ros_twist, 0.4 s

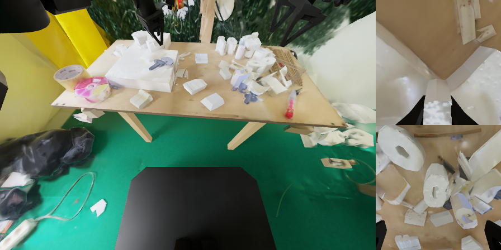R 618 -250 138, 1 11 -99, -99 10 1, 99. L 752 148 70, 10 -16 -98, -82 -57 0, 21. Base. Camera 220 26 277, 50 0 -87, 0 -100 0

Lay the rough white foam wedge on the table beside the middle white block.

right_twist: {linear: {x: 0.000, y: 0.000, z: 0.000}, angular: {x: 0.00, y: 0.00, z: 0.00}}
right_gripper: {position: 0.099}
left_twist: {linear: {x: 0.000, y: 0.000, z: 0.000}, angular: {x: 0.00, y: 0.00, z: 0.00}}
left_gripper: {position: 0.014}
cmd_vel: {linear: {x: 0.000, y: 0.000}, angular: {z: 0.000}}
